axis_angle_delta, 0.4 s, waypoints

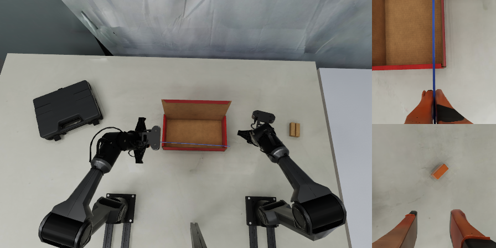R 275 -270 111, 16 -23 -96, -31 -93 17, 33. L 245 161 161, 15 -34 -93, -99 2 -16, 2. Camera 60 22 971, 31 0 -95, 2 -100 0

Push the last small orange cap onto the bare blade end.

right position: 1.3 -0.9 -1.4; rotation: -0.03 -0.26 -0.96 20.6; gripper: 3.4
left position: -0.6 0.1 -0.3; rotation: 0.02 0.99 -0.10 1.6; gripper: 0.0
